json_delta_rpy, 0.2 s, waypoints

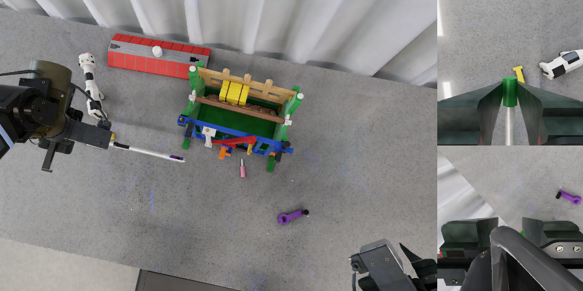R 290 -316 258, 65 -12 -75, -52 66 -55, 36. L 410 335 146, 5 26 -96, 100 -5 4, 17. Camera 311 -16 768, 21 3 -98, 18 -98 1

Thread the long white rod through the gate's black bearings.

{"right": {"position": {"x": -0.2, "y": 0.0, "z": 0.1}, "rotation": {"roll": 0.0, "pitch": 0.0, "yaw": 0.1}, "grip": 0.43}, "left": {"position": {"x": 35.3, "y": 20.8, "z": 15.8}, "rotation": {"roll": 0.0, "pitch": 0.0, "yaw": -1.6}, "grip": 0.00}}
